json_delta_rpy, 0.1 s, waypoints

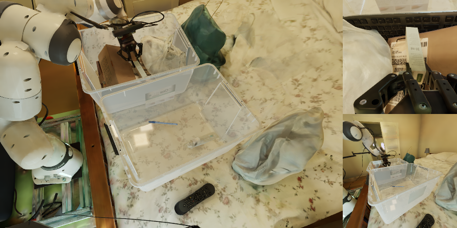R 413 360 109, 17 -65 -74, -97 -26 1, 25. Camera 401 -362 908, 12 45 -89, 97 -26 0

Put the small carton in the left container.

{"arm": {"position": {"x": 3.1, "y": 1.6, "z": -8.4}, "rotation": {"roll": 0.5, "pitch": -2.5, "yaw": 0.4}, "grip": 0.27}}
